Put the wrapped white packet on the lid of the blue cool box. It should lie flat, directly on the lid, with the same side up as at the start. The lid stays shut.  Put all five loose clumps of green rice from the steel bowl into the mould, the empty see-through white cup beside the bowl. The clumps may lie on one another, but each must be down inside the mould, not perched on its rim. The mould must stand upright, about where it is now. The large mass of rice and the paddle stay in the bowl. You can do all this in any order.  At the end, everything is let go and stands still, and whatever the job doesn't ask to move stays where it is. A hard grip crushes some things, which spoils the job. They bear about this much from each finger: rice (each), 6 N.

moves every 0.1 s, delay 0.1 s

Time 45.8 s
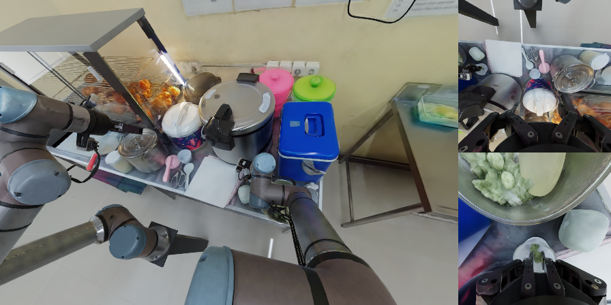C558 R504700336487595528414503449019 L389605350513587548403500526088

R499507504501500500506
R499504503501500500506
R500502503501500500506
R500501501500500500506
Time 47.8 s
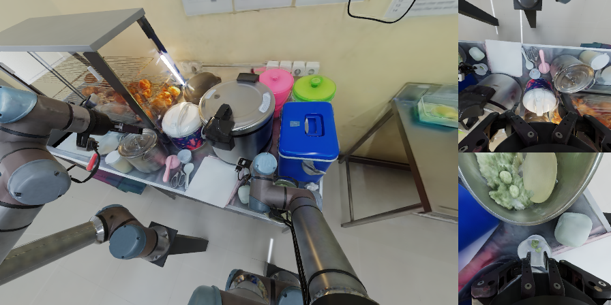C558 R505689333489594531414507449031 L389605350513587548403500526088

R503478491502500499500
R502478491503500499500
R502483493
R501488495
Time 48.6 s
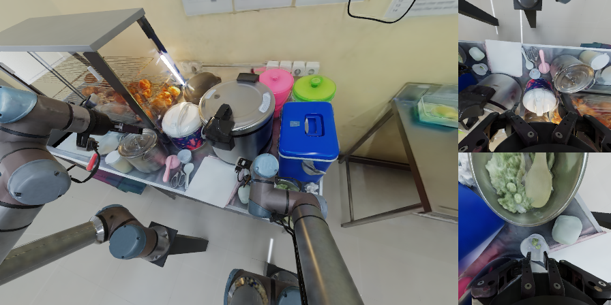C558 R506682330490593534414509449031 L389605350513587548403500526088

hold
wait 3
R506501498499500499500
R523501491496499497500
R546502480492498495500
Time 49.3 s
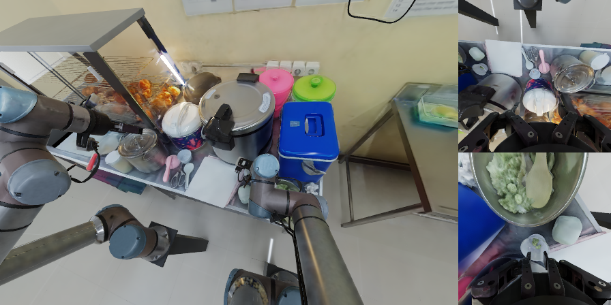C558 R507682329490594534414509449031 L389605350513587548403500526088

R569502466487496494500
R585501452484494494500
R591499440482493496500
R586497434482493498500
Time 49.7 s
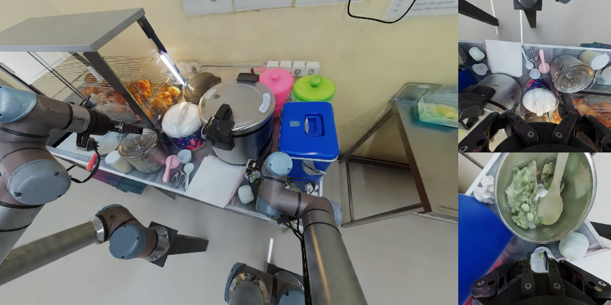C558 R521683323494597525416508446031 L389605350513587548403500526088

R573496436483493500500
R554496447487494501500
R535497464491496501500
R520497478495498501500
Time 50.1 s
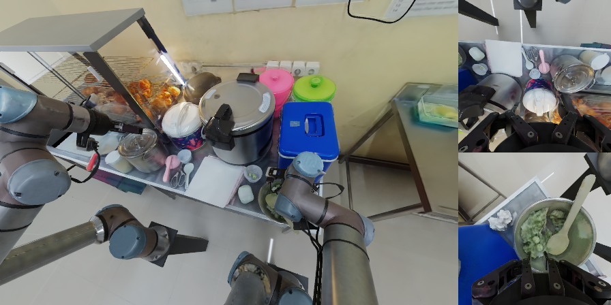C558 R539682308494599511419501441031 L389605350513587548403500526088

R510498489
R505498495
R503498498
R502499500
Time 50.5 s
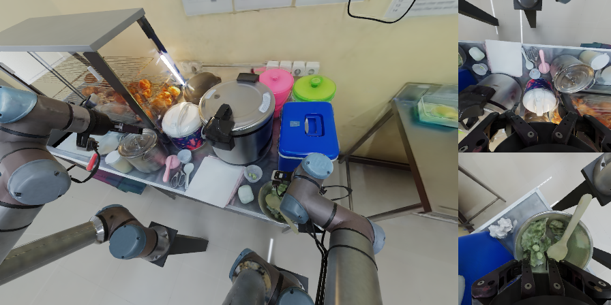C558 R543682304493599507420498440031 L389605350513587548403500526088

hold
hold
R500504501
R499509502499500501500
R499514502
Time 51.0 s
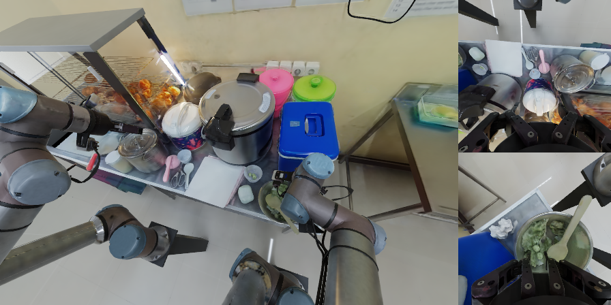C558 R543682304493599507420499440031 L389605350513587548403500526088

R498518502498500502500
R497521501
R497522501497500502500
R497522501497500502500
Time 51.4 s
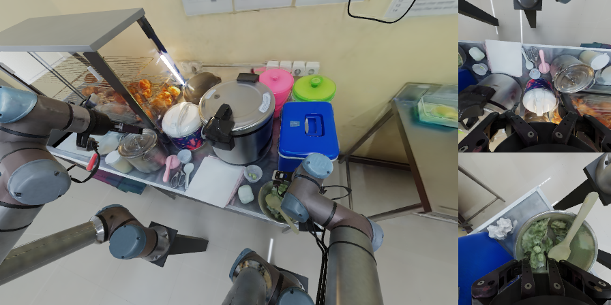C558 R543686304492599506420497440031 L389605350513587548403500526088

R497522501497500502500
R497522501497500501500
R496522501
R496522500498499501500
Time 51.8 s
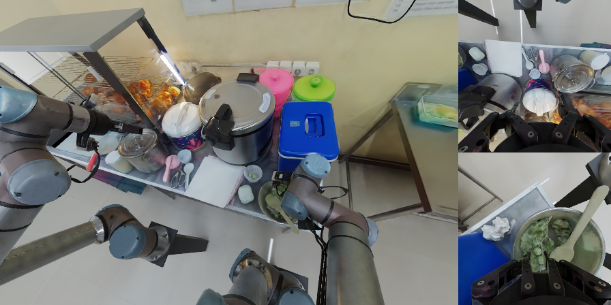C558 R543691305491599504420495440031 L389605350513587548403500526088

R496522500
R496521500
R496519500
R497516499
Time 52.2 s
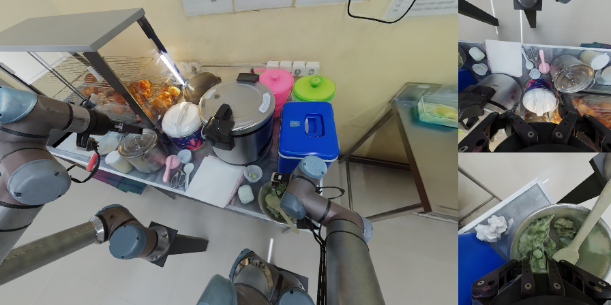C558 R543695305490599503420494440031 L389605350513587548403500526088

R497513499
R497510499
R497507499
R497505499
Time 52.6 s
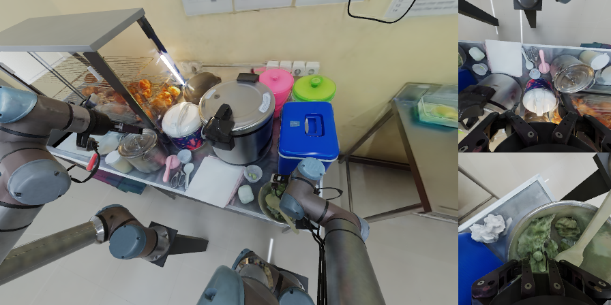C558 R542698305490599503421494440031 L389605350513587548403500526088

R497504499
R498503499499500501491
R498503499499500501491
R499502499499500501491
